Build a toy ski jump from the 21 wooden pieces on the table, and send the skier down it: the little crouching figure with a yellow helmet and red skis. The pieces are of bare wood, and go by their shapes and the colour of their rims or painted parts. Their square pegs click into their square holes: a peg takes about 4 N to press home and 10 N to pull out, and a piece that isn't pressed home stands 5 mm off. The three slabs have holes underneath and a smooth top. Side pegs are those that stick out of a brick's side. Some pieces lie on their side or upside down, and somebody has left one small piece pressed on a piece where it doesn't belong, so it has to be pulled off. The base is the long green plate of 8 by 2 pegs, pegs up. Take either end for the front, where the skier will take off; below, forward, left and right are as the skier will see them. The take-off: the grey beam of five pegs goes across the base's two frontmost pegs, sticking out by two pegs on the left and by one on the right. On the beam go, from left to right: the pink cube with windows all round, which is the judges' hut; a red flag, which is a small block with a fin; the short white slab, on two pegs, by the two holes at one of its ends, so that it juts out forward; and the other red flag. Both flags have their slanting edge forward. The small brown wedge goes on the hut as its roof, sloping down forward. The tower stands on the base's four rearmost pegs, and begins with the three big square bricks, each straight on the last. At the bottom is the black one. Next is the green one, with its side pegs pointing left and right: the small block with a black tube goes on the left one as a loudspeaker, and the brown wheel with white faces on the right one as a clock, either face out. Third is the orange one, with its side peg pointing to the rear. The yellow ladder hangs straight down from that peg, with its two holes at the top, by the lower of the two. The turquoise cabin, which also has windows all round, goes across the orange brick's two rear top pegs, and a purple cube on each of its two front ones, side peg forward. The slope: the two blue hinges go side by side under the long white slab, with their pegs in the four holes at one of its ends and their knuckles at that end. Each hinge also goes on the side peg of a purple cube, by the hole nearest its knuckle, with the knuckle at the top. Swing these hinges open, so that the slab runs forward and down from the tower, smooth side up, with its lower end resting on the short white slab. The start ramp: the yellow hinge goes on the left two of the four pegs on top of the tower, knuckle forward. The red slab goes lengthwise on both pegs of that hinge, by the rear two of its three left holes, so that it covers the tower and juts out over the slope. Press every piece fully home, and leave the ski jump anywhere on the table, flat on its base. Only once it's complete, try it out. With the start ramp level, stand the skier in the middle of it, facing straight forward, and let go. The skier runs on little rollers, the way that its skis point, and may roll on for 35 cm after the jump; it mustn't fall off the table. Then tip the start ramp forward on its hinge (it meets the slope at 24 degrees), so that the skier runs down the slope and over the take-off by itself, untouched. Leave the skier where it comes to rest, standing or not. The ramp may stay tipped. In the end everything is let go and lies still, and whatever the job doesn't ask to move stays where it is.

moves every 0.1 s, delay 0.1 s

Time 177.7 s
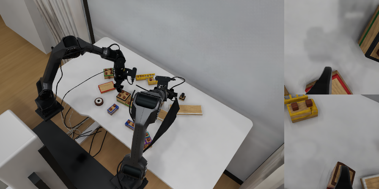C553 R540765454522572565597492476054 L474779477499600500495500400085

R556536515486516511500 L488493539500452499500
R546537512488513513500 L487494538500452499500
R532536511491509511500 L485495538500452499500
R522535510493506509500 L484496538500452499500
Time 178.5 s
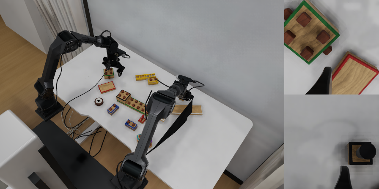C553 R564785463522586546590500456054 L462776501500600501585500448085

R499501502 L478505532499455500500
R499500502 L479507530500458500500
R499500502 L482513524500465500500
R498501501 L485516521500471500500
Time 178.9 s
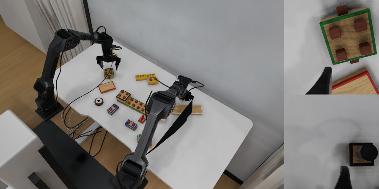C553 R564785463522586546590500455054 L454778511500600500600500495085

R498501500 L492518514500482499500
R498501500 L498518510501490499500
R498501500 L503512506501496499500
L503508503
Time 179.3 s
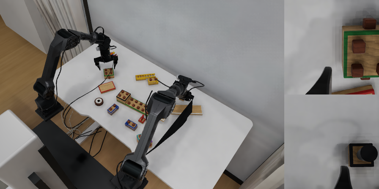C553 R564785463522586545589500455054 L450783515499600499599501515085

L502504503
L502503503
L503503503
L503502503
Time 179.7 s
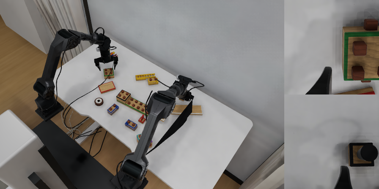C553 R564785463522586545589500455054 L450784515499600499599501515085

L502502503
L502500503
L502499503
L502499502
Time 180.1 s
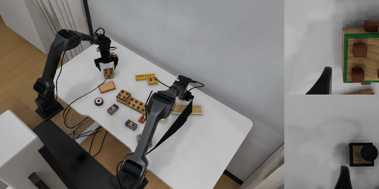C553 R564785463522586545589500455054 L451785515499600499599501516085

hold
hold
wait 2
R502507504 L500507499
R503514507 L500515499
